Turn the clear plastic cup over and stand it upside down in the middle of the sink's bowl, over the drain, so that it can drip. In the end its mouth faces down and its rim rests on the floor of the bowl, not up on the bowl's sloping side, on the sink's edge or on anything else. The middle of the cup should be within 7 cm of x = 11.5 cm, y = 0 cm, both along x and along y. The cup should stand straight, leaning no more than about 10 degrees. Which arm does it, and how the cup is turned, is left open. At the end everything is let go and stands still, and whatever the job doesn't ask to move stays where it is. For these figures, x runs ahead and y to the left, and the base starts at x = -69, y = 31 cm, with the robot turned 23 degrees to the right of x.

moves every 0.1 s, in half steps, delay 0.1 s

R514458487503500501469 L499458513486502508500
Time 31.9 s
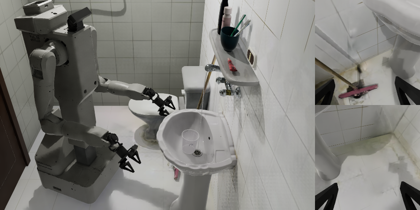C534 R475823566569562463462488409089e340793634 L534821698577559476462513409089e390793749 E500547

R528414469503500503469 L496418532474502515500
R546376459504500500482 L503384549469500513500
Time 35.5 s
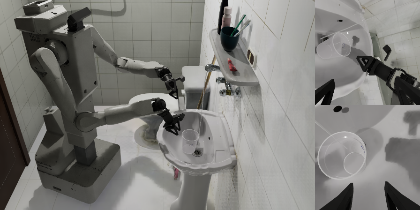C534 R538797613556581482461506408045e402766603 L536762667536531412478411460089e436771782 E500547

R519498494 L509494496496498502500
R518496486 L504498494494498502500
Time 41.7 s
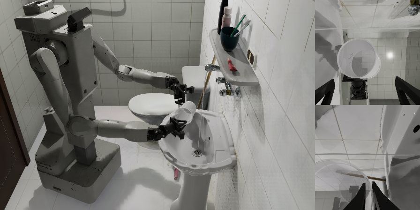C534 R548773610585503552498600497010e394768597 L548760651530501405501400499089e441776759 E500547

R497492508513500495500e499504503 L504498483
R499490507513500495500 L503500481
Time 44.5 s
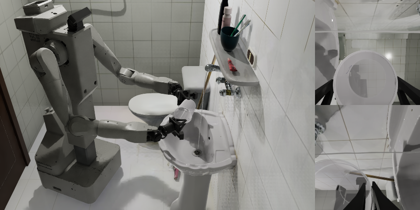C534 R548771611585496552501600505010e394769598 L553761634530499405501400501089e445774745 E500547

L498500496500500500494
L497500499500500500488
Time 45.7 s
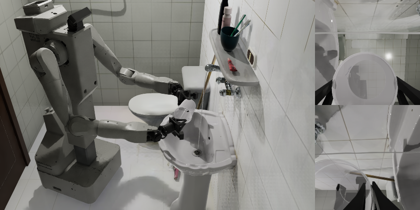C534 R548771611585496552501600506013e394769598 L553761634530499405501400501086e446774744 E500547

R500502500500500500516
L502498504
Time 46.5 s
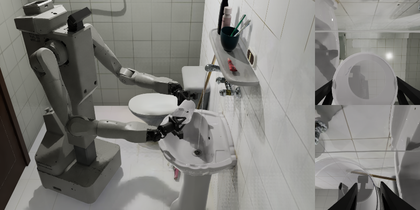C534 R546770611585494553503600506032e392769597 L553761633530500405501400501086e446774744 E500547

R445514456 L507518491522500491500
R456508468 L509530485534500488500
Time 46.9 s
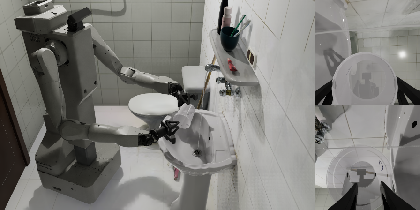C534 R535772603585496552502600506032e382772592 L552766630529514405494402484086e449772744 E500547

R472500486e476510499 L519522490537500484500e538470508
R474498485e477510501 L520526491537498484500
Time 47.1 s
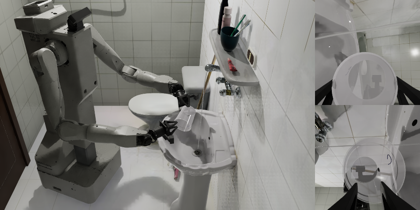C534 R533771602585495552502600506032e379772591 L553768628530524408488405471086e452769745 E500547

R473508483 L520526491537498484500
R474510489 L516526487537500484500
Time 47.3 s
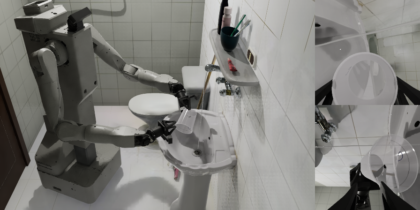C534 R530770600585494552503600507032e377773591 L555772627533537413482412456086e456766744 E500547

R472506486 L516524487537500484500
R473500483 L516522487537498484500
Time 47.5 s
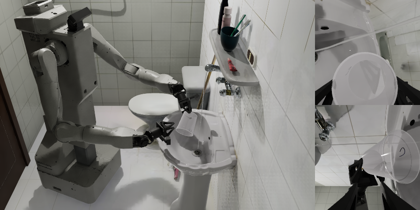C534 R528771599585495552502600506032e375774590 L556775626534544417479418447086e457765743 E500547

R473500481 L516524487537498484500
R473502483 L515524485537500484500
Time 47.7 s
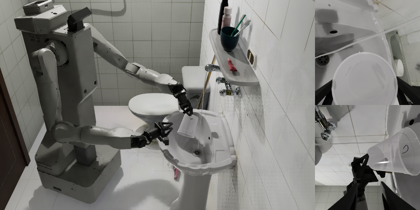C534 R526770598585495552502600506032e373774589 L558778625537553424475427436086e460762742 E500547

R475504487 L514526481535500485500
R477504486 L513526479535500485500
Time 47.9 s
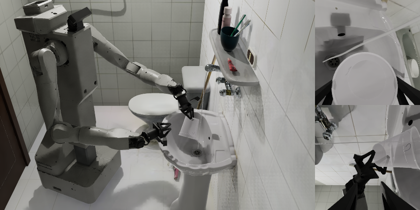C534 R523770596585495552502600506032e370774588 L559782624542562434470441425086e462760738 E500547

R479502485 L514530481537500484500
R479502487 L513534479537500484500
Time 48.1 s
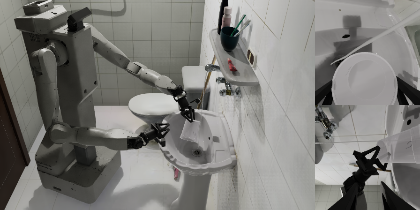C534 R521770595585495552502600506032e368774587 L560784623544567440468449420086e464758736 E500547

R483502490 L514538477537500484500
R485502491 L514542477538500486500
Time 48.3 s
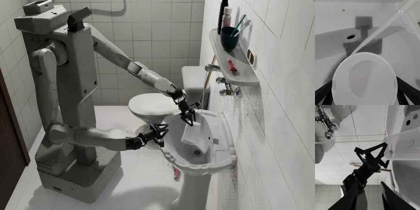C534 R520770594585495552502600506032e367774586 L561788621548572450465463414086e465756731 E500547

R491502495e494506507 L514552477538500486500
R497502497e499506507 L514552477533500486500e507474440
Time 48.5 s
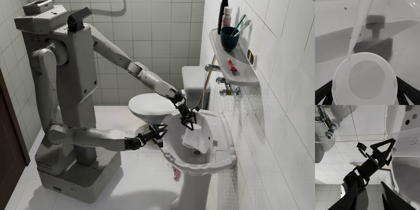C534 R518770593585495552502600506032e365774586 L563795619553576462463480409086e466753724 E500547

L508534483520500491500
R501506508 L509526492515500494500
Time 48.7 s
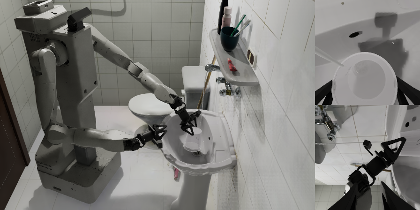C534 R518769591586495551502600506032e365774586 L563800617554577467462488408086e466752720 E500547

R502504506 L512526493517500493500
R501504502 L514530498517498493500
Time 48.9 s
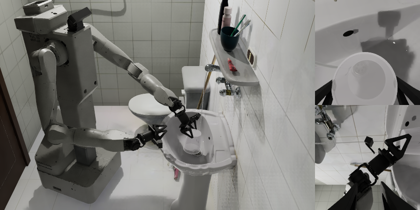C534 R518770592586495552502600507032e365774586 L563802615556577470461492408086e466751717 E500547

L507526497511498495500
L499520494506500498500
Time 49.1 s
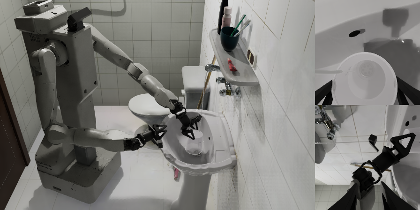C534 R518770592586495552502600507032e365774586 L565805617558578475462498407086e466750714 E500547

L502514495
L505514502
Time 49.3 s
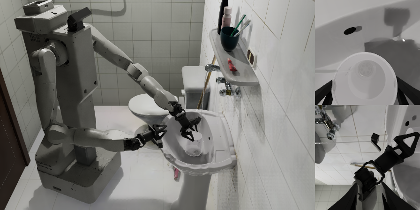C534 R518770592585495552502600507032e365775586 L564807615558578475462499408086e466749712 E500547

L507516506
L503516503
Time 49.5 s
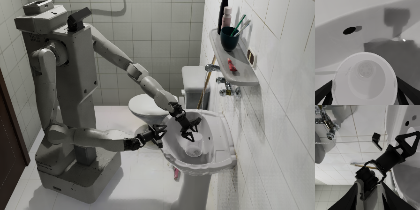C534 R518770592585495552502600507032e365775586 L565808615558578476462499407086e465749712 E500547

L501516502
L500510500
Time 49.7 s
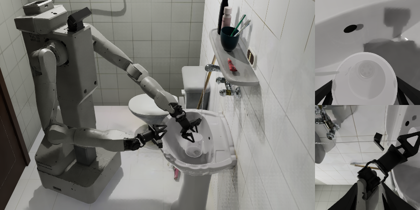C534 R518770592585495552502600507032e365775586 L565810616558578476462500407086e465749711 E500547

L500506500
L501504502
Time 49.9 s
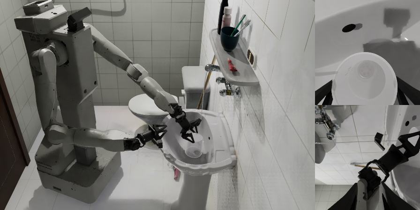C534 R518770592585495552502600507032e365775586 L565810615558578476462500407086e465749711 E500547

L502504504
L502504504
L501504502
L502504504
L501504502
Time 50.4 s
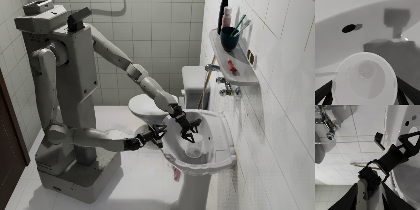C534 R518770592585495552502600507032e365775586 L565810615558578476462500407086e465749711 E500547

hold
hold
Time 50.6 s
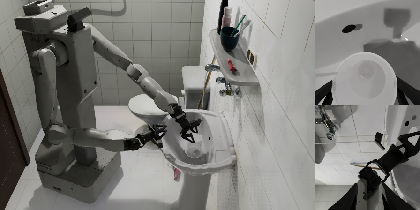C534 R518770592585495552502600506032e365775586 L565810615558578476462500407086e465749710 E500547

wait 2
L498506501
L500512500
L500514500
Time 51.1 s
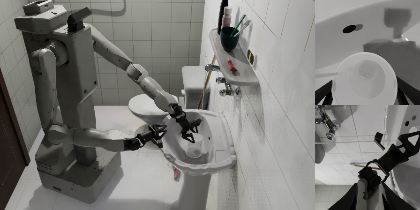C534 R518770592585495552502600506032e365775586 L566810615559577476462500407086e465749710 E500547

L498516501
L496520500
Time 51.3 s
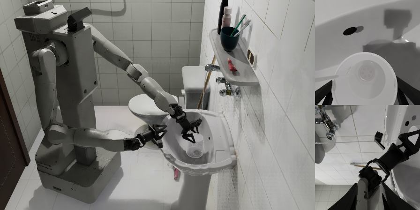C534 R518770592585495552502600506032e365775586 L566810615560577476463500407086e465749710 E500547

L500500500500500500500
L500500500
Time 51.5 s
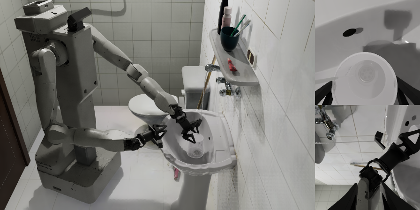C534 R518770592585495552502600506032e365775586 L567811615560576476463501407086e465749709 E500547

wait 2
L498502501500500500514
hold
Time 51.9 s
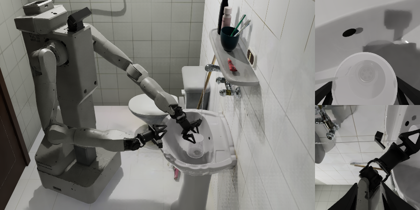C534 R518770592585495552502600506032e365775586 L567811615560576476462501407086e465749709 E500547

hold
hold
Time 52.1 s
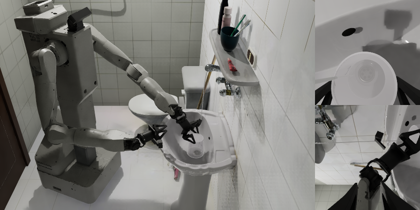C534 R518770592585495552502600506032e365775586 L567811615560576476462501407089e465749709 E500547

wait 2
L491484504
L482466508
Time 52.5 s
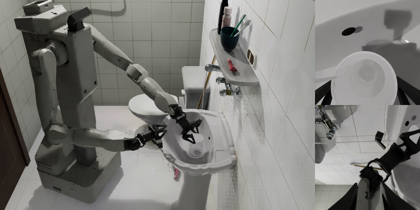C534 R518770592585495552502600506032e365775586 L566811615560576476462501407089e465749710 E500547

L468438511
L464422524
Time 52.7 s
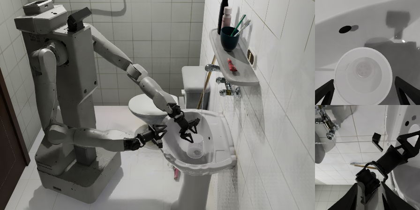C534 R518770592585495552502600506032e365775586 L562807614560577476462501408089e465751713 E500547

L457410527
L453408527
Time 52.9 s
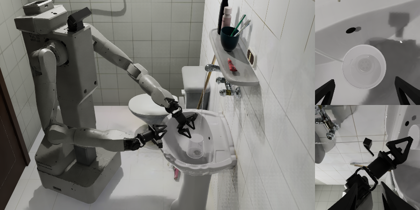C534 R518770592585495552502600506032e365775586 L558798616560577477462501407089e465752719 E500547

L469446515
L491482504
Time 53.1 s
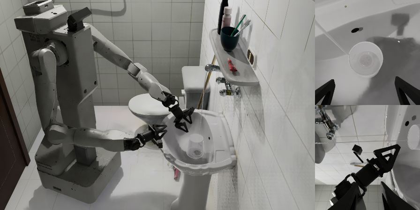C534 R518770592585495552502600506032e365775586 L554789619560576476462501407089e465754724 E500547

L502504506
L502504504
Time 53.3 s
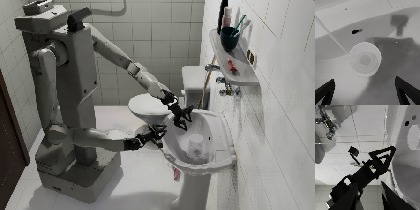C534 R518770592585495552502600506032e365775586 L553788619560576476462500408089e465754725 E500547

L502502504
hold
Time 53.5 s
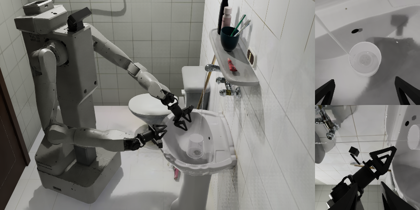C534 R518770592585495552502600506032e365775586 L553788619560576476462500408089e465754725 E500547

hold
hold
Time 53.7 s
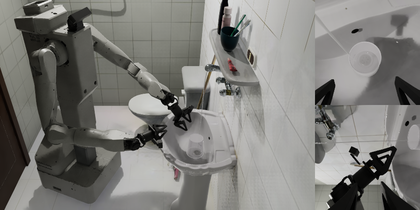C534 R518770592585495552502600506032e365775586 L553788619560576476462500408089e465754725 E500547

hold
hold
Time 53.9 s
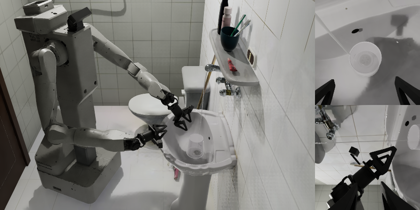C534 R518770592585495552502600506032e365775586 L553788619560576476462500407089e465754725 E500547

hold
hold
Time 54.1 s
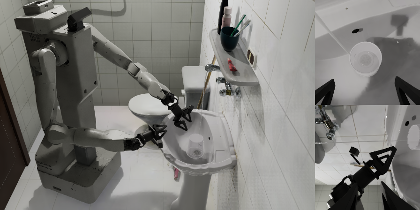C534 R518770592585495552502600506032e365775586 L553788619560576476462501407089e465754725 E500547

hold
hold
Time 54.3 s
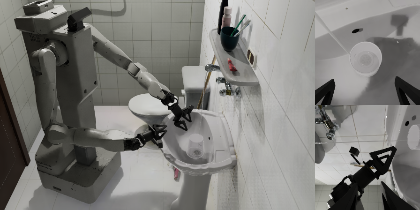C534 R518770592585495552502600506032e365775586 L553788619560576476462501407089e465754725 E500547

hold
hold
